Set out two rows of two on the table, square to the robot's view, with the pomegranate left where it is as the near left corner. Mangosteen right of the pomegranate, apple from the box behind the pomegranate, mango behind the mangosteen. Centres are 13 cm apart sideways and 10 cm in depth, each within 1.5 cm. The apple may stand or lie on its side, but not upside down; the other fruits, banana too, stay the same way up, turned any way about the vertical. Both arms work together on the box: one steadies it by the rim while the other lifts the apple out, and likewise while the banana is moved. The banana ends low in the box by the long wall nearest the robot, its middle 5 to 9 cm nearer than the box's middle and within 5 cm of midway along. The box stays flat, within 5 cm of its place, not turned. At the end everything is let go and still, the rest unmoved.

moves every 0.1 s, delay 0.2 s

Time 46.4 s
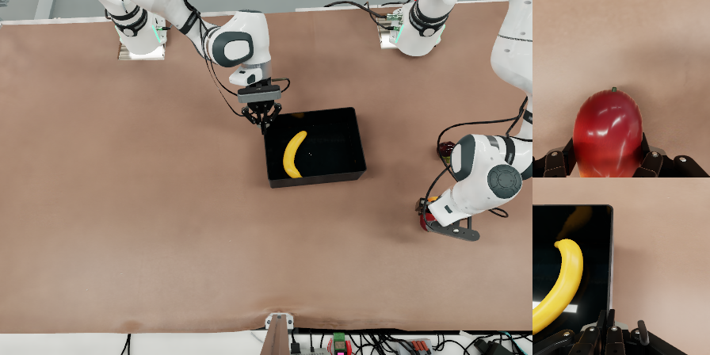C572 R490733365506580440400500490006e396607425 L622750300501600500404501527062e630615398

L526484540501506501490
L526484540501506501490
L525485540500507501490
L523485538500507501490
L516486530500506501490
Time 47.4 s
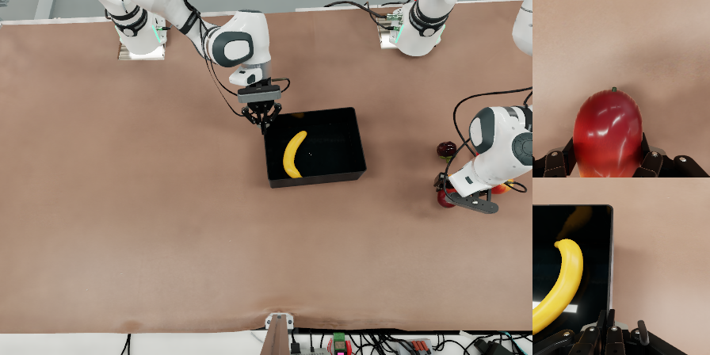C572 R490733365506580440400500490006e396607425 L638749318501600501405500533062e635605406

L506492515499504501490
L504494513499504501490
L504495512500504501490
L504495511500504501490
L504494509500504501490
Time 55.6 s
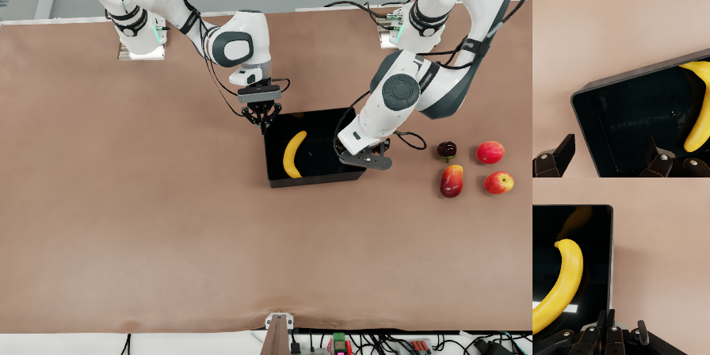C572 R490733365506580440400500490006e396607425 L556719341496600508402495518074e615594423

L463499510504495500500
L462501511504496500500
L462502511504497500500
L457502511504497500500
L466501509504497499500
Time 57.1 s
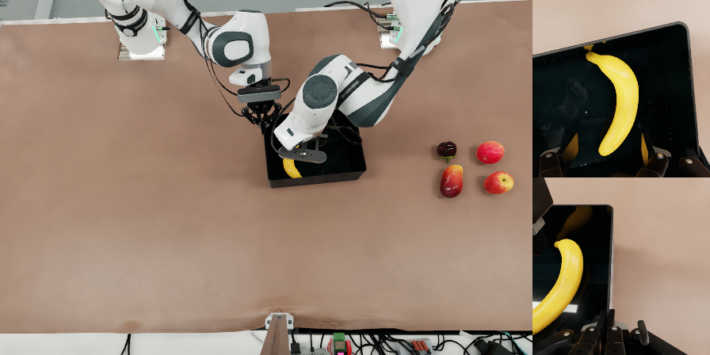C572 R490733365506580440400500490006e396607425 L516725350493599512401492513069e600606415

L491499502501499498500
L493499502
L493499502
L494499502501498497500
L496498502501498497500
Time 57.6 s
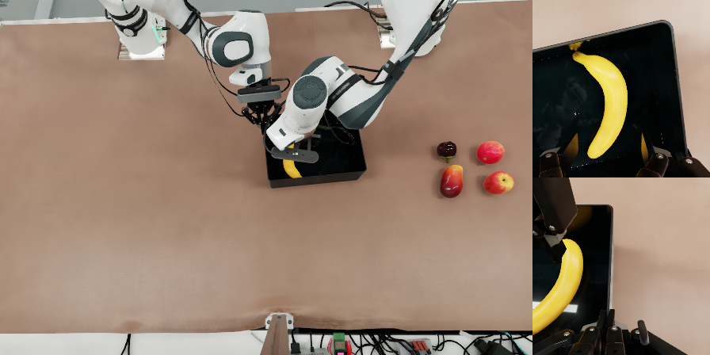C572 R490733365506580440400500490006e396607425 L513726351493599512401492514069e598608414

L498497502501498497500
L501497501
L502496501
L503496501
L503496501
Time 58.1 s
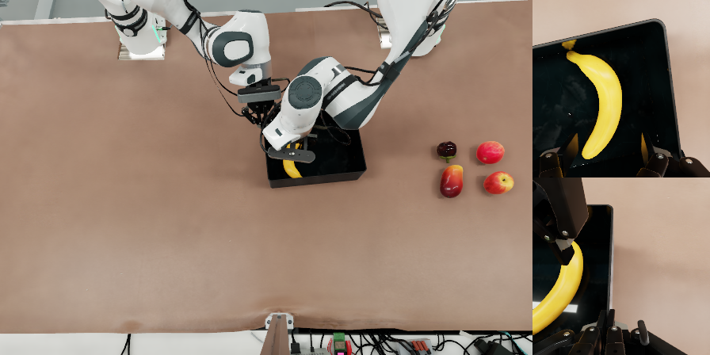C572 R490733365506580440400500490006e396607425 L511727351494599512401492513069e597608414

L502497500
L500498500
hold
hold
hold
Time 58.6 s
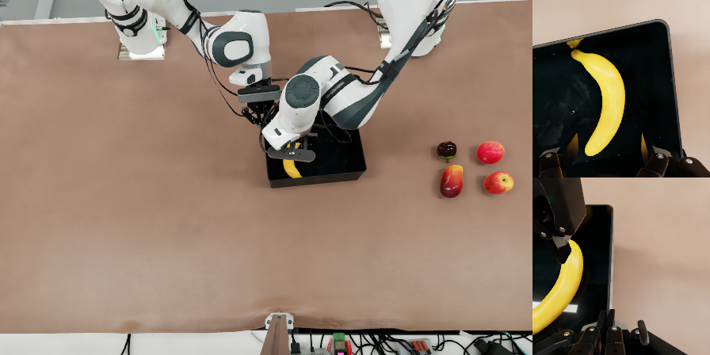C572 R490733365506580440400500490006e396607425 L511725351496599513401494512069e597609414

hold
hold
hold
hold
hold
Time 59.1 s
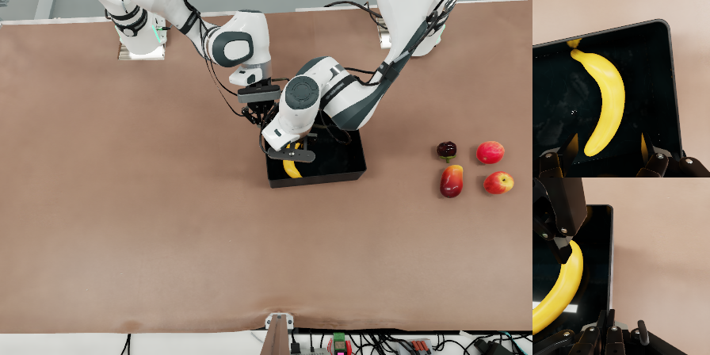C572 R490733365506580440400500490006e396607425 L512726351496599513401494511069e597609414

hold
L498512499500504500491
L497524497500508500491
L496538497500509501490
L495548497500510501500
L494544496500509502500
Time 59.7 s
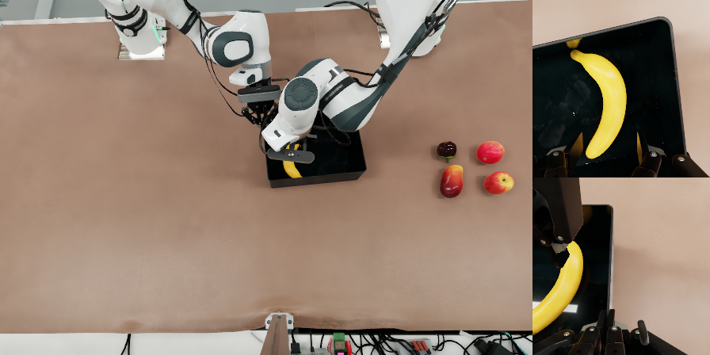C572 R490733365506580440400500490006e396607425 L512730351498599513401496515060e596611412

L495544497499506502500
L496542497499504502500
L496531497498503502500
L497522496498503502500
L497512495498503502500
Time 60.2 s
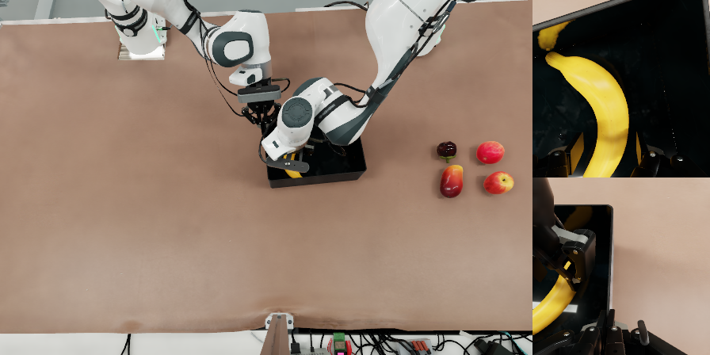C572 R490733365506580440400500490006e396607425 L512747352498599515402495520059e593619407

L498505494498503501500
L499502494498503501500
L499502495498503501500
L499503496498503501500
L500503496498503501500
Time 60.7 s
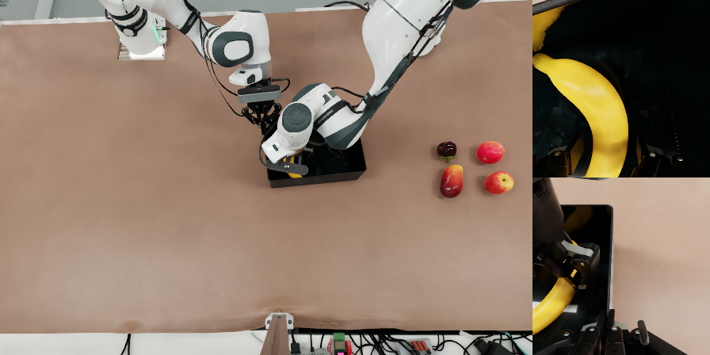C572 R490733365506580440400500490006e396607425 L511749352497599515402494520059e592621406

L499503497
L499503499
L499502501499500500460
L499501502500500500460
L500500502500500500460
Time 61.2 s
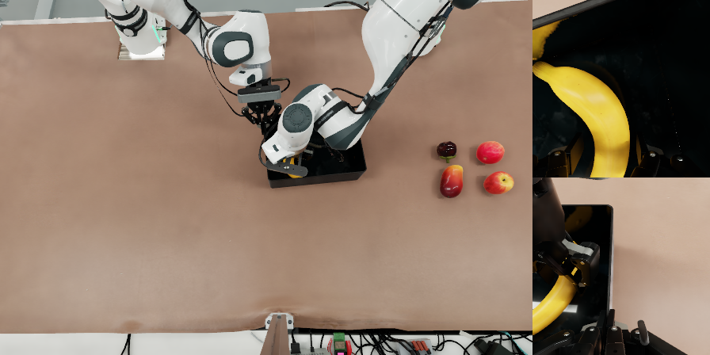C572 R490733365506580440400500490006e396607425 L511750350497599513403494523050e592621406

L500499501500499501460
L501499501501499500462
L501499501501499500463
L501499501501499500463
hold
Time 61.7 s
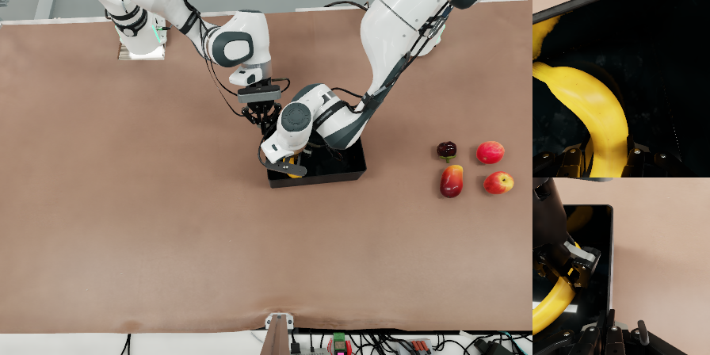C572 R490733365506580440400500490006e396607425 L511750350497599513403494523037e591621407

hold
hold
hold
L501488504
L500477506
L506478507500492499490
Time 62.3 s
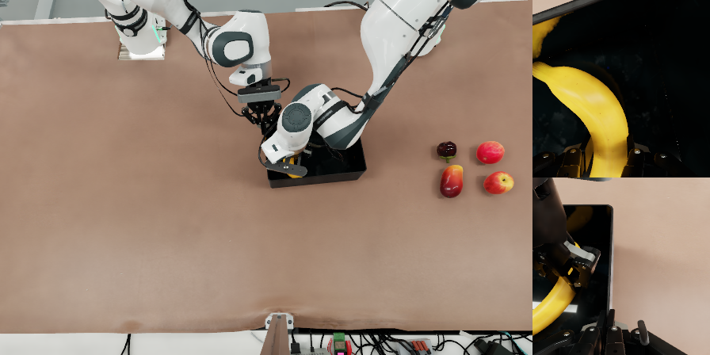C572 R490733365506580440400500490006e396607425 L511750350497599513403494522037e592620407

L512480507500484497490
L519486506500477496490
L523491504500474495490
L522494501500472495490
L520494499499472495490
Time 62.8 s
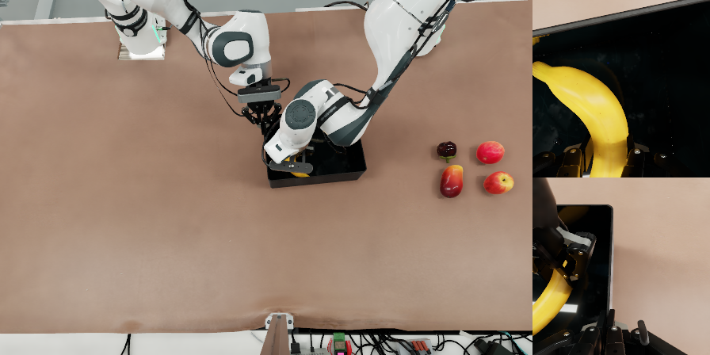C572 R490733365506580440400500490006e396607425 L513746350496599514400496504037e593617408

L517495498499472495490
L516494499499472495490
L515494500499472495490
L515494500500471496490
L514494502500471496490
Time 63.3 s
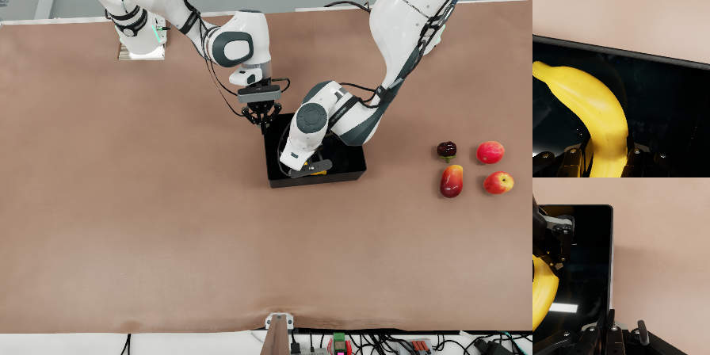C572 R490733365506580440400500490006e396607425 L520746348497599514405502469037e594615410

L514494503500471496490
L513494505501472496490
L512494507501472496490
L511494509501472496490
L511494511501472496490
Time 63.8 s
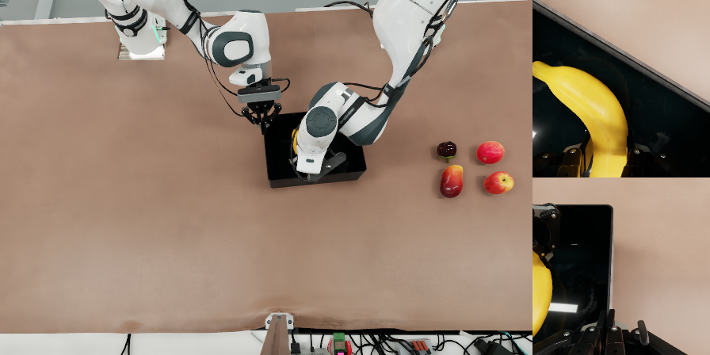C572 R490733365506580440400500490006e396607425 L524746347497599515422507437037e594613411

L510494513501472497490
L510495514501472497490
L509496516502471497490
L509496518502471497490
L507496519502472497490
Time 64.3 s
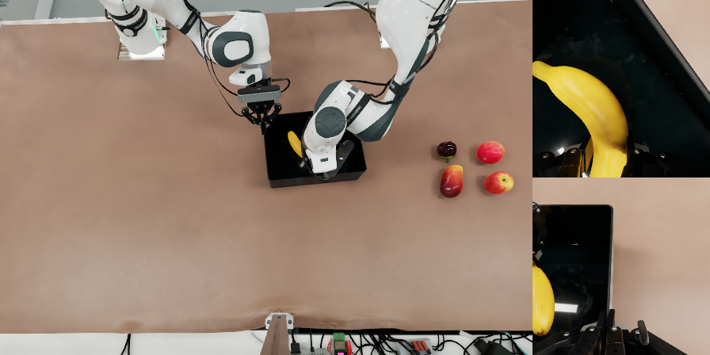C572 R490733365506580440400500490006e396607425 L527746350495598517450512414037e594611413

L507496520502472498490
L505496522502472498490
L505496523502472498490
L504497523501480498490
L503498521500488499490
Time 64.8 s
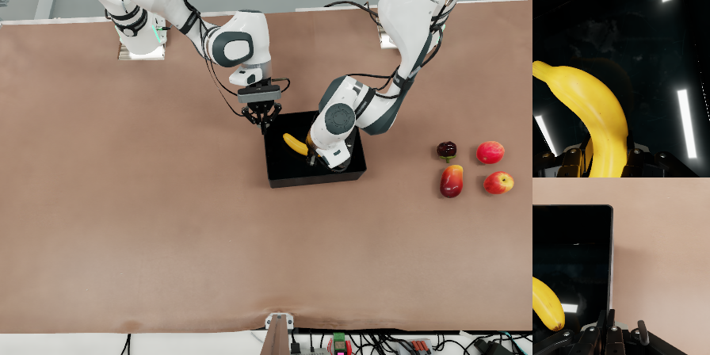C572 R490733365506580440400500490006e396607425 L529747356490598519486518403037e595608416

L502498519500494499490
L501497516499497499490
L500497514
L500498514
L500498514
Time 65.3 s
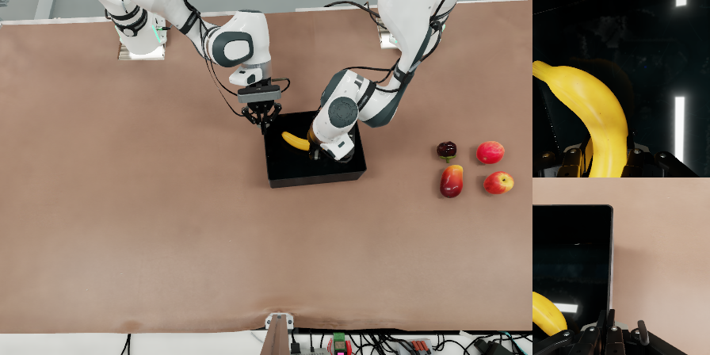C572 R490733365506580440400500490006e396607425 L529748360489597520492519402037e595607417

L500498513
L500496511
L500495508
L500494508
L499494507
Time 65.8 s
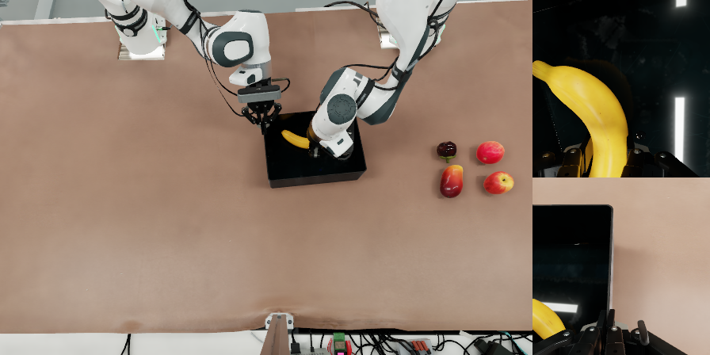C572 R490733365506580440400500490006e396607425 L529749362489598519492519402037e594606418

L499494507
L500494506
L500496505
L501498502
hold
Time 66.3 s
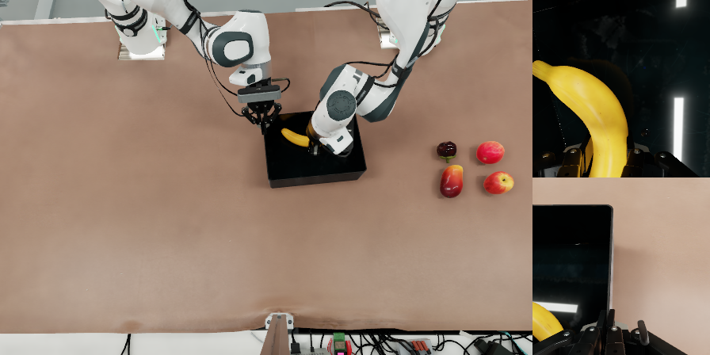C572 R490733365506580440400500490006e396607425 L529748364489598518493518402037e595605419

hold
L500502498
L500501498
L500501498
L500501498
L500501498
L500501498
L500501498
L500502500
L499503501
L499504502
L499504504
L499505504
L499505505
L499505504
L499504503
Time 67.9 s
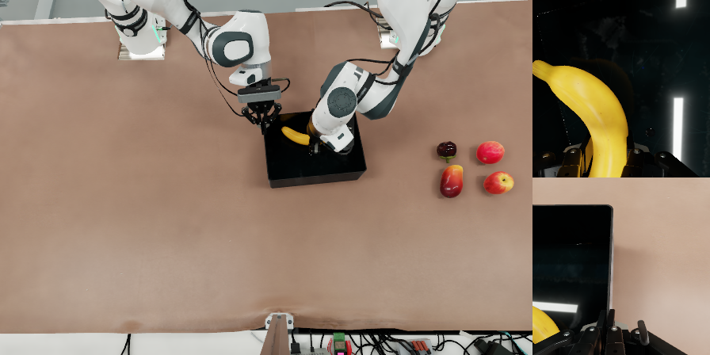C572 R490733365506580440400500490006e396607425 L529748365489598518494518402037e595605420

L499504503500500500517
L499503502500500500517
L499503502500500500517
L499503502500500500511
L499503502
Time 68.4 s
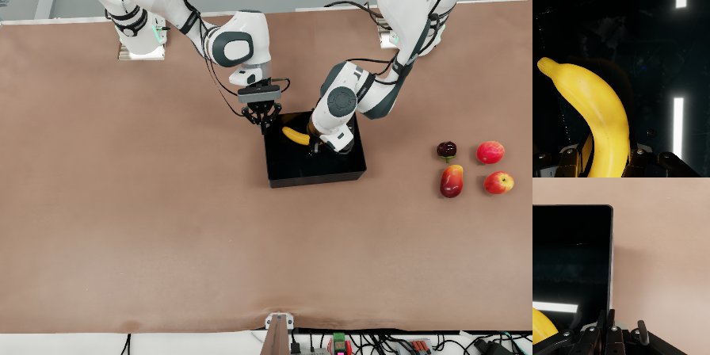C572 R490733365506580440400500490006e396607425 L529748365489598518493518402053e595605420

L499503501
hold
hold
hold
hold
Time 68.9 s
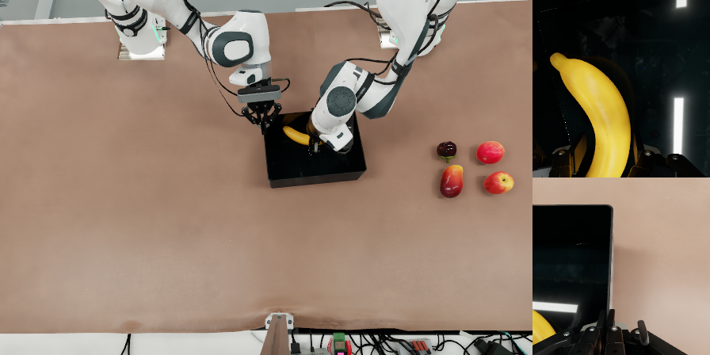C572 R490733365506580440400500490006e396607425 L529749366489598518493518402053e595605420

hold
R501498500500500500530 L501488497
R501496500500500500530 L502476495
R501493500500500500530 L504462492
R500490500500500500519 L507449491
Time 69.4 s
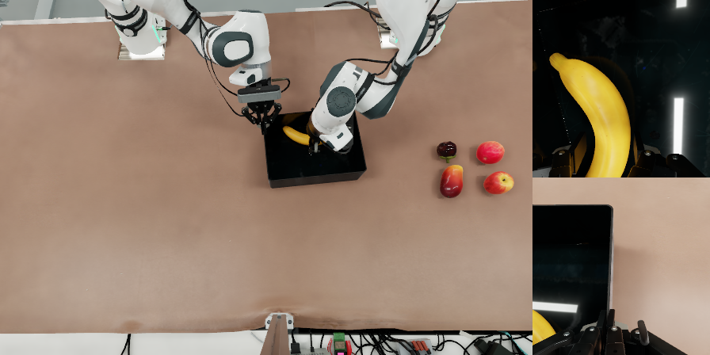C572 R490733364506580440400500490017e396607425 L529749365489598518494517402053e596604421

R500488501500500500507 L510441492
R499489502 L511452495
R498478503 L513445494
R496467503 L515437492
R492450503 L516427489
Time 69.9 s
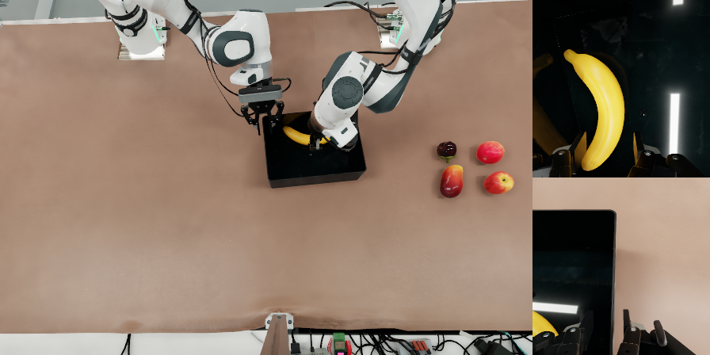C572 R491731364507580440401500490036e395606426 L529733362488598517494516402053e600598425

R488438502 L517418487
R484442502 L515438491
R480454504 L512461496
R477469507 L510484501
R478480509 L508496502
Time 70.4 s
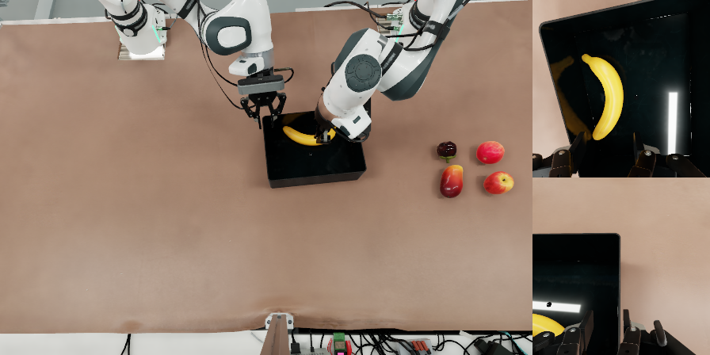C572 R492715362507580440401501490036e392600431 L531710357487598517494516401053e606593431

R481485508 L507499502502501498500
R483485507 L507498502
R484485506 L506498501
R485484506 L504497499
R485484507 L502497499
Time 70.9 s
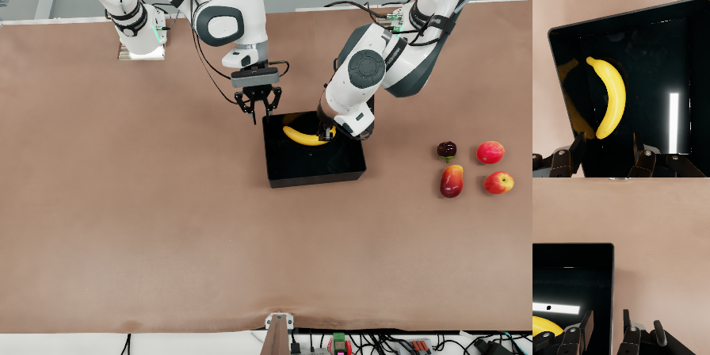C572 R489710362507580440401501490036e390596436 L533710358489598518494518402053e607592432

R486487507 L500497499
R487489507 L499497499
R488492507 L499498500
R489493507
R489493506
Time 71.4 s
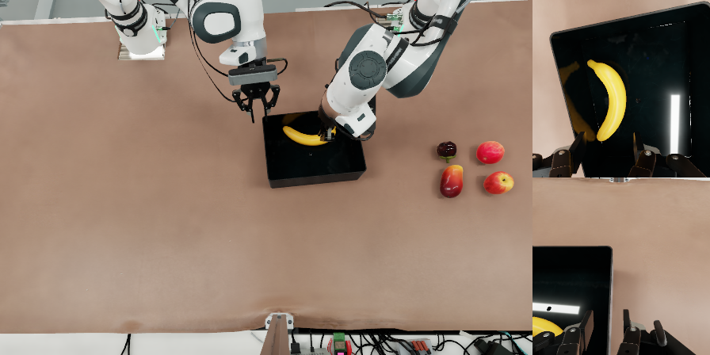C572 R488708362507580440401501489036e389594438 L533709358489598519494518402053e607592431

R489493506
R490492505
R492493503
R495495502
R499498501
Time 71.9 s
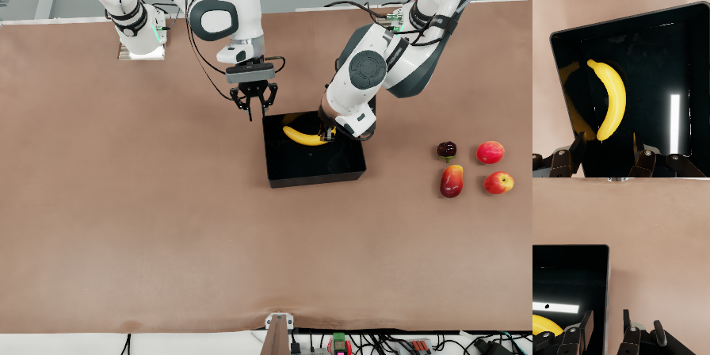C572 R485707364506580440401500490036e388593440 L533709358489598519494518402053e607592431

hold
R503502499
R503503499
R503503499
R503503499
R503503499
R503503499
R503503499
R503503499
R503503499
R503502498
R503501498
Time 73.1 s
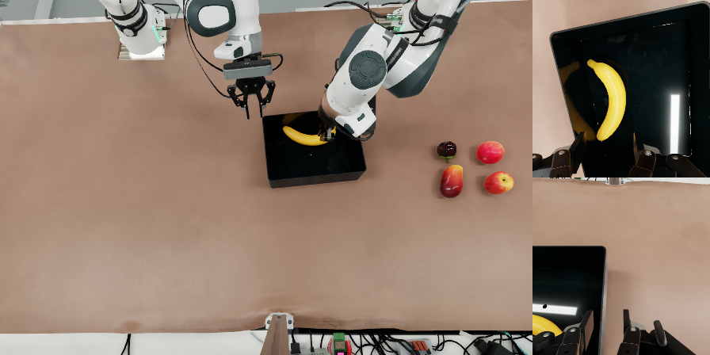C572 R484706365506579440400500490036e388592442 L533709358489598519494518402053e607592431

R502500498
hold
hold
hold
hold
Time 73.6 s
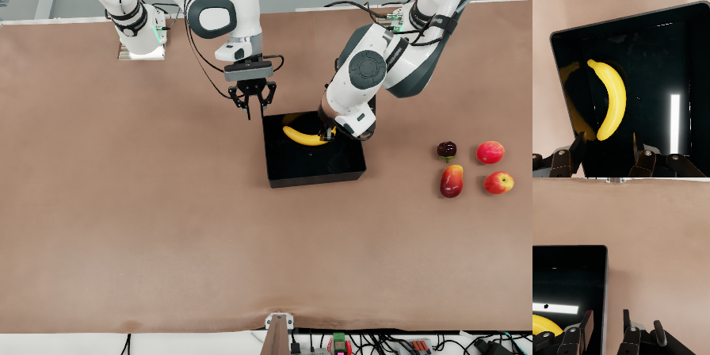C572 R485707364506580440400501490036e388593441 L533709358489598519494518402053e607592431

hold
hold
hold
hold
hold
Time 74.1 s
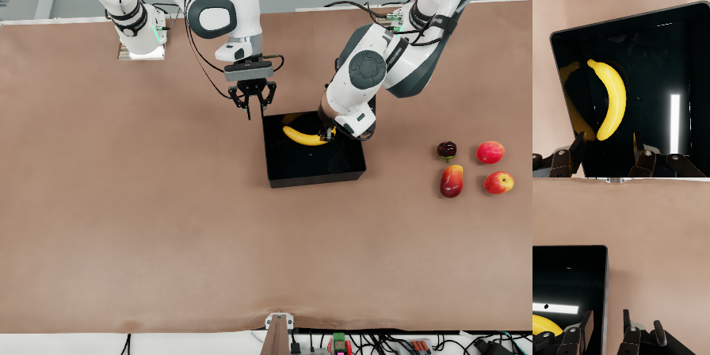C572 R485707364506580440400501490036e388593441 L533709358489598519494518402053e607592431

done
